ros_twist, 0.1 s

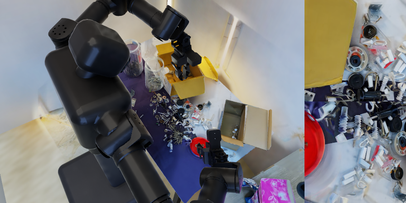R 354 -280 50, 24 62 -74, 93 -36 0, 26. L 442 38 163, 2 -20 -98, -100 2 -3, 16. Camera -70 -553 1097, 27 48 -83, 86 -51 -1

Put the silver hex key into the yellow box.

right_twist: {linear: {x: 0.000, y: 0.000, z: 0.000}, angular: {x: 0.00, y: 0.00, z: 0.00}}
right_gripper: {position: 0.026}
left_twist: {linear: {x: 0.125, y: 0.121, z: -0.018}, angular: {x: 0.04, y: -0.01, z: 0.21}}
left_gripper: {position: 0.000}
